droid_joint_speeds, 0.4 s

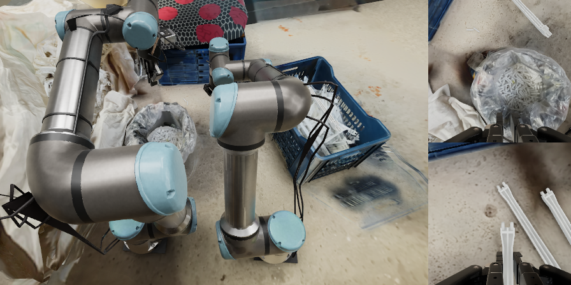R joints 100 -60 90 -120 -90 -165, 620 2 80, 1 0 -100, -9 -100 0, 16. L joints -79 -84 -92 -95 98 -120, 449 228 353, -6 12 -99, -76 -65 -4, 14. Camera -156 -32 953, 52 3 -85, 7 -100 0

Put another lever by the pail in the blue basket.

[-0.07, -0.12, 0.19, -0.07, 0.00, 0.20, 1.00, 0.00, 0.00, 0.00, 0.00, 0.00, 0.00, 0.84]
